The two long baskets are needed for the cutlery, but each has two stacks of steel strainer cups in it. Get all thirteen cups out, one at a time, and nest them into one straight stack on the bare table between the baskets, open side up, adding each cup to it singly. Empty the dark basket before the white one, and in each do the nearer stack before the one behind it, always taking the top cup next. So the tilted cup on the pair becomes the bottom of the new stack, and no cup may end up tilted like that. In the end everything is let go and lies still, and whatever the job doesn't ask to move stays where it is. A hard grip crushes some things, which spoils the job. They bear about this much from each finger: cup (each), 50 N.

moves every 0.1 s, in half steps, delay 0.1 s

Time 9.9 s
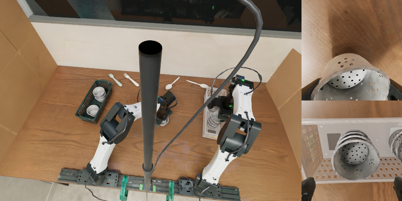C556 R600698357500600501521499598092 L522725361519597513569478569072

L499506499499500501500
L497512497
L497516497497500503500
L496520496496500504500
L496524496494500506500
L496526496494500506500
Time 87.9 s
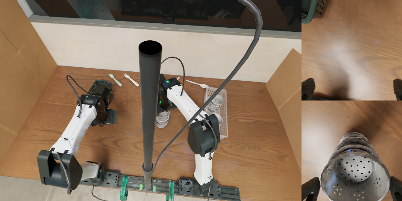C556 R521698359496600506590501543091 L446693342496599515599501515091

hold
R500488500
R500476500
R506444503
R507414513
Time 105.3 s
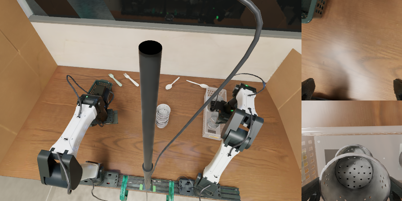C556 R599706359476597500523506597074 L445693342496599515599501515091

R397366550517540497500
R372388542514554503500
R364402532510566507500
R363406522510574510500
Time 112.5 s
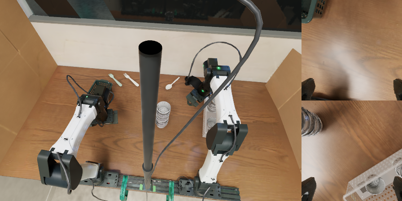C556 R564678367483597517568499573091 L445693342496599515599501515091

R621586476497416511500
R617588464496424513500
R613590460496430513500
R589594461497448511500
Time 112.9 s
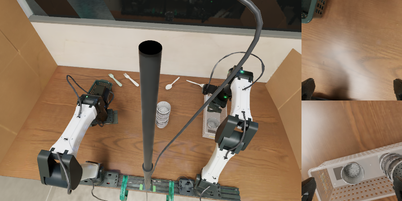C556 R590688363477597510537499593091 L445693342496599515599501515091

R568600466497462511500
R539592474496474513500
R521582481493484513500
R506564489493490513500
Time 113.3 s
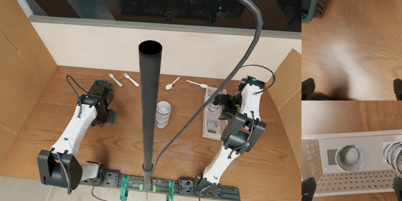C556 R600697359475596507523499597091 L445693342496599515599501515091

R499548493494494511500
R496540493494496511500
R496538493493498513500
R496536493493500513500
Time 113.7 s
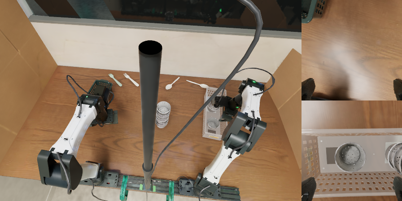C556 R600699359474596507521499598091 L445693342496599515599501515091

R497536494493500513500
R497530494493500510500
R497520497496500507500
R496508499
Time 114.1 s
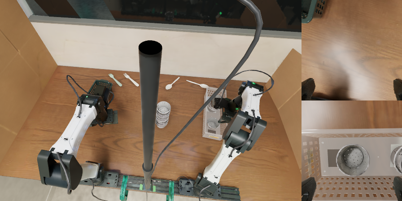C556 R600703358470595504521503598091 L445693342496599515599501515091

hold
hold
hold
hold
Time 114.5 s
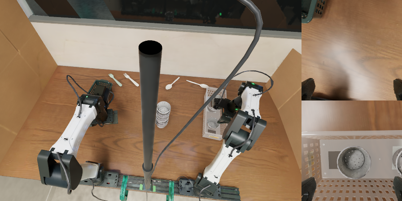C556 R599704358469595504521503598091 L445693342496599515599501515091

R501514501
R503528500
R500548497
R500562494
R499570493
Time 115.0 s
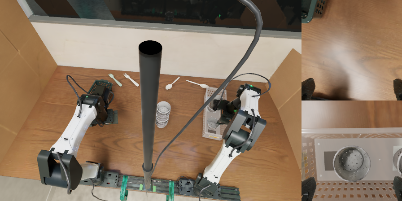C556 R600710359470595505521501598091 L445693342496599515599501515091

R497572492
R497570492
R497568492
R499554493
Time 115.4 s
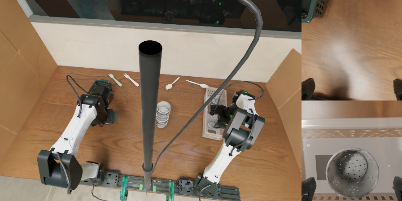C556 R600723358470595505521501598091 L445693342496599515599501515091

R499540493
R500520497499498499495
R501508499499498499495
R500502500499498499492
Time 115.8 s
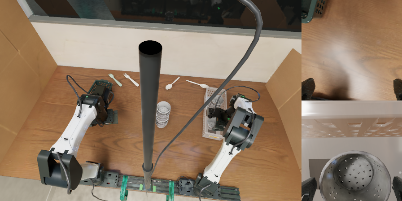C556 R600727357469595504521502598087 L445693342496599515599501515091

R500502500499500499492
R500502500499500499492
R500502500499500499492
R500502500499500499492
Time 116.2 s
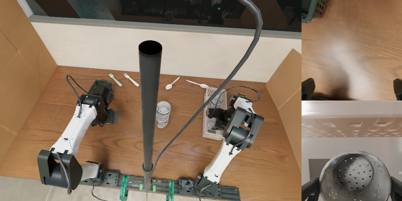C556 R600727357469595504520502598075 L445693342496599515599501515091

R500502500499500499492
R501502499499500499495
R506472511506500497495
R513440524511500494506
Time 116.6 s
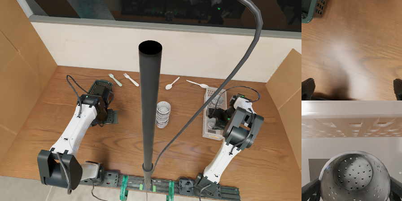C556 R600727357469595504520502598074 L445693342496599515599501515091

R513406527513500493500
R512376525513500493500
R504348521513500493500
R499326521514502491500
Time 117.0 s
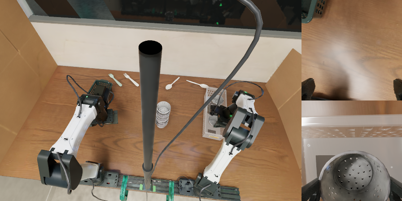C556 R600717358467595501520505598074 L445693342496599515599501515091

R469328531516514493500
R439344539517524494500
R401372538511538500500
R380388533510550504500
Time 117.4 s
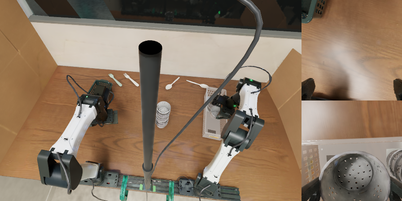C556 R593697362470595506527502596074 L445693342496599515599501515091

R369396525509560508500
R366400517507568510500
R364404507506574511500
R367408501504576513500
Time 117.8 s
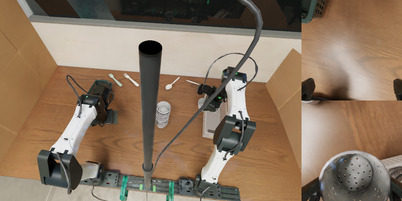C556 R571685367472595516550500587074 L445693342496599515599501515091

R370410492506576511500
R377414488507578510500
R378422475506574508500
R382432468506570508500
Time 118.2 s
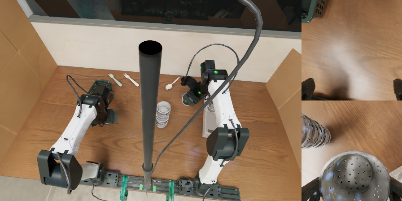C556 R548674367475593526573500568074 L445693342496599515599501515091

R388450463504560507500
R396462460506550506500
R422488462504538501500
R445506468503528500500
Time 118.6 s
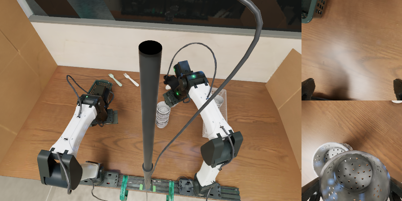C556 R526672361479593529585502553074 L445693342496599515599501515091

R472510478503522497500
R484504485504516499500
R496490490507512499500
R501482493508508500500
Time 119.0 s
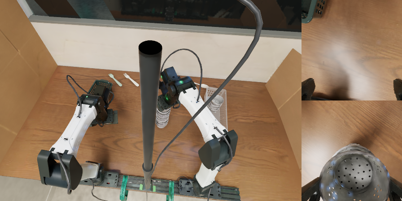C556 R522678358483595528588502547074 L445693342496599515599501515091

R504474496508506500500
R504472496510504501500
R503472494510504501500
R503472494510502501500
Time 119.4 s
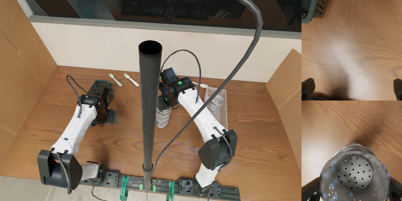C556 R522678358484595528589501546074 L445693342496599515599501515091

R501474496507502501500
R501482499
R500492500
R500494500
